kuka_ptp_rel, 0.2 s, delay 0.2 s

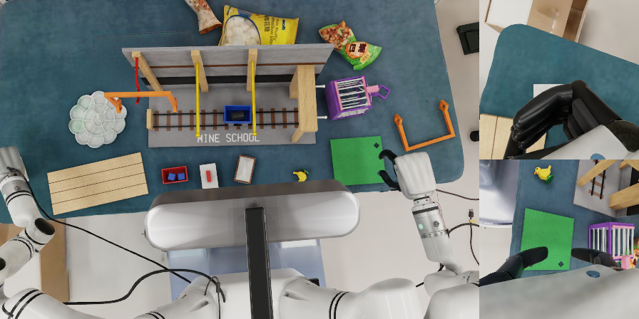R joints 5 -64 -6 -95 -91 89 -11, 291 -376 149, 35 39 -85, 91 8 41, 30, tips 1 99 120, -13 127 147, -18 70 92, -34 75 80, -51 77 69. L joints -32 -72 -2 -70 24 49 52, 383 616 64, -8 24 -97, 96 29 0, 31, tips -1 96 120, 17 125 146, 20 69 88, 37 74 78, 53 78 69. Camera 193 3 1127, 15 -1 -99, -10 -100 0

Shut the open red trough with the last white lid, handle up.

R: GRIP(34.7)
L: PTP_REL {A1 1.05, A2 2.06, A3 1.57, A4 -5.07, A5 11.38, A6 1.76, A7 -2.54}
L: GRIP(0.0)
